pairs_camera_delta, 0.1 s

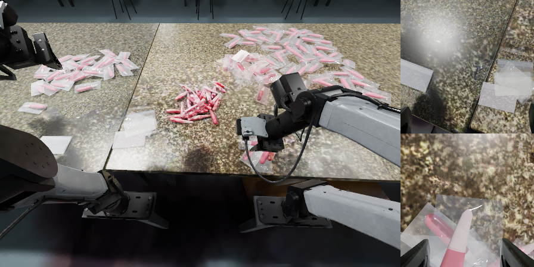R 170 24 537, -34 35 87, -2 -93 37, 58. L -389 -150 387, -16 9 98, 93 -31 18, 98. Camera 548, -2 -55 -83

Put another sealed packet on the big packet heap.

R: position x=-3 y=-13 z=-21 rotation rx=-0.4 ry=-1.1 rz=+0.2 grip=-4 | L: position x=+0 y=+0 z=+0 rotation rx=+0.0 ry=+0.1 rz=+0.1 grip=+1
